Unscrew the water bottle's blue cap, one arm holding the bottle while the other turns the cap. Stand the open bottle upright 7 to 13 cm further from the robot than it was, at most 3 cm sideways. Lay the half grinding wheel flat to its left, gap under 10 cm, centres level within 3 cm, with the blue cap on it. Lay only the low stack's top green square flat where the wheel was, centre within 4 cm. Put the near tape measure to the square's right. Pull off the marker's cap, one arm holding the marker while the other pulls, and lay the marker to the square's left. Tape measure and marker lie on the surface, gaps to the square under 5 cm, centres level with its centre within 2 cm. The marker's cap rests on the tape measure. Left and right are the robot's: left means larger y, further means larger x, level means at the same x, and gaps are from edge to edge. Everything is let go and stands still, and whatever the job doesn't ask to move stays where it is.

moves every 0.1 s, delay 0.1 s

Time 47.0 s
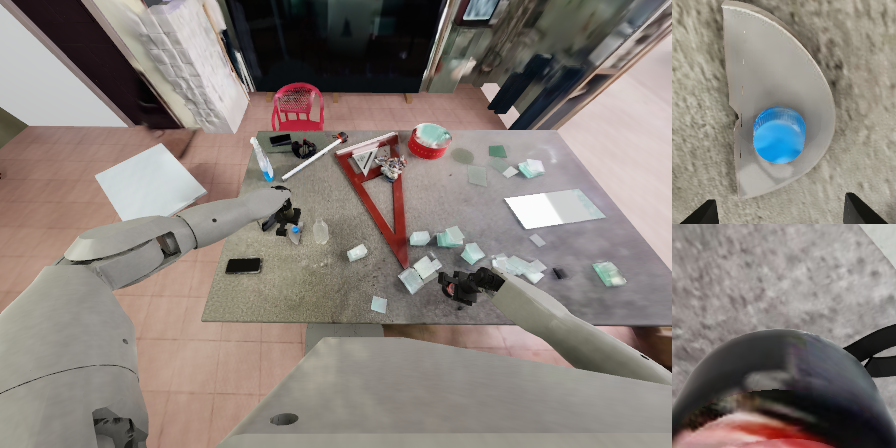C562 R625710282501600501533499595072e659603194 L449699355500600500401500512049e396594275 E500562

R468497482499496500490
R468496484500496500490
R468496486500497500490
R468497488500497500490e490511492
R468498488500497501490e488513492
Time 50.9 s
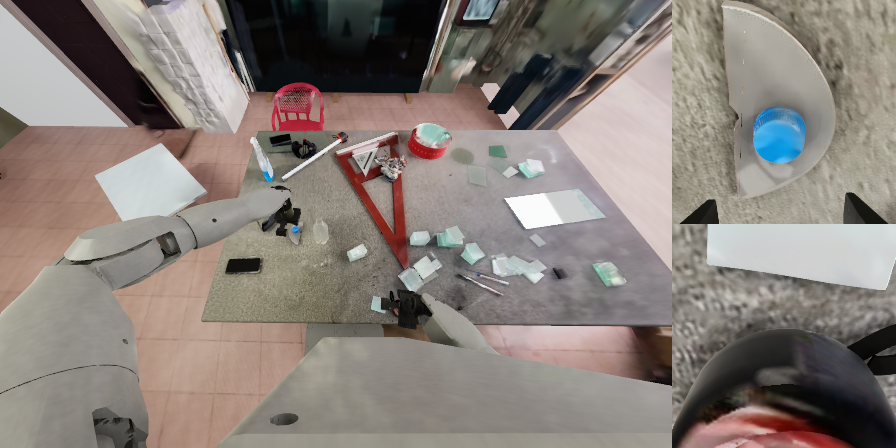C562 R570717264500600500515500599089e627630177 L449699355500600500401500512049e396594275 E500562

R503455501e504494490
R513461506502500501496e500494484
R517475504502501503500
R523492499499501503493
R532499502500501502500e503492487
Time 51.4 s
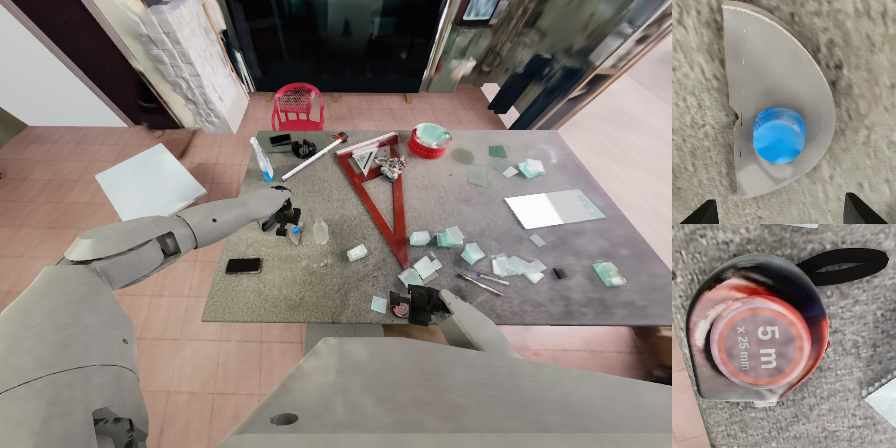C562 R575701266497600501516499599084e630626173 L449699355500600500401500512049e396594275 E500562

R539501508501501501494e502493489
R537504507501501502500
R531505503499501503495
R535504504500501502500
R538502507501501501494
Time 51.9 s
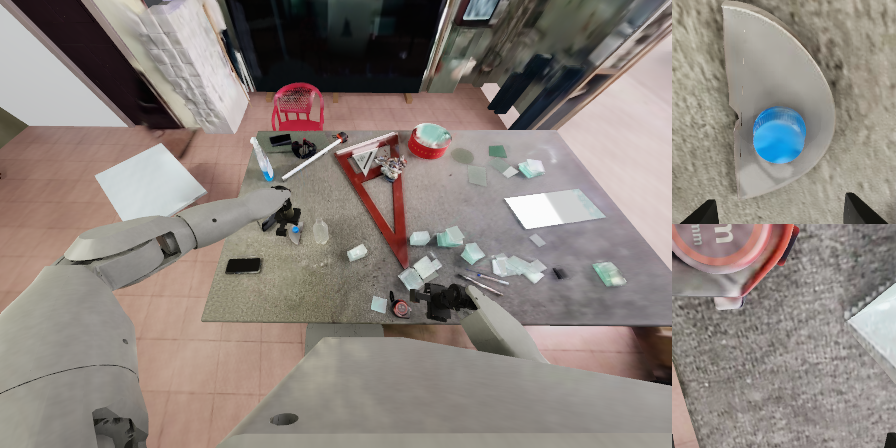C562 R592700270492600502518500598075e632622169 L449699355500600500401500512049e396594275 E500562

R538502508501501501500
R536503506500501502494
R537503507500501502500
R538503507501501502494
R537503508
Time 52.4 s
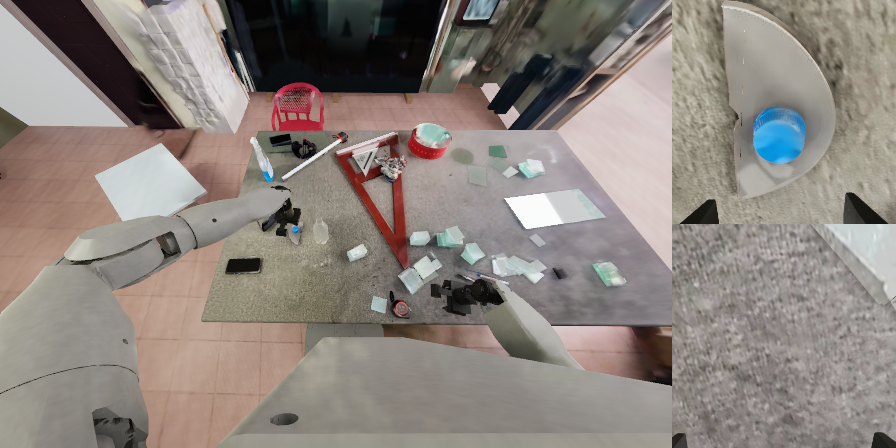C562 R610701274488599503520499598066e636619169 L449699355500600500401500512049e396594275 E500562

R537503506500501502494e512492505
R537502507
R540501509501501501495
R539501510501501501500
R537502509501501502494
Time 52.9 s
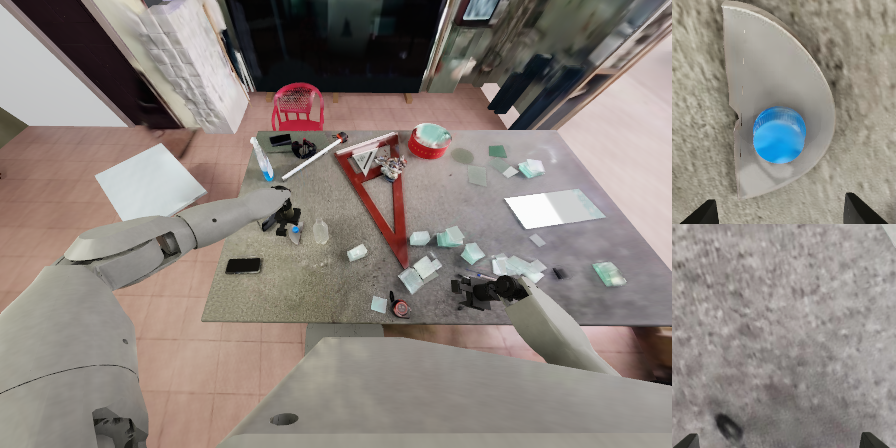C562 R628702277484599504521500598057e641616172 L449699355500600500401500512049e396594275 E500562

R537502509501501502500
R538500511501501502494
R539499512501501502500
R539499512501501502494
R538500511
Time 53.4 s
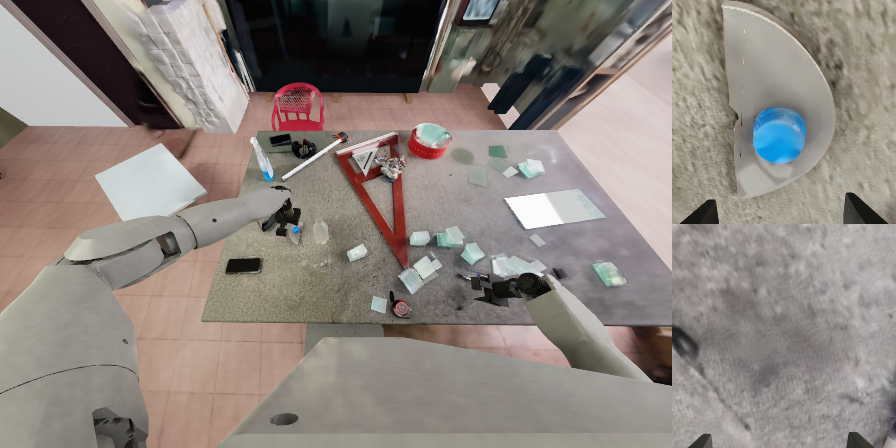C562 R645703280479598504522500597048e644615176 L449699355500600500401500512049e396594275 E500562

R538500511501501501494
R538499512501501502500
R539498512501502502494
R539498513502502502500
R539498513502501502495
